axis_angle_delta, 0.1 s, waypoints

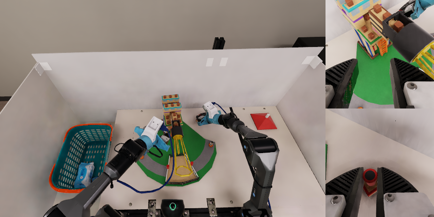R 542 -163 42, 61 41 -68, 54 -84 -2, 18. L 322 85 226, 67 -37 -64, -55 -83 -9, 43. Camera -80 70 905, 63 0 -78, -2 -100 -1

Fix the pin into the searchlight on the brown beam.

right position: 0.7 -0.3 7.1; rotation: -0.06 -0.77 -0.63 3.7; gripper: 0.0
left position: 0.0 -0.1 0.3; rotation: -0.13 -0.94 -0.31 9.2; gripper: 4.4
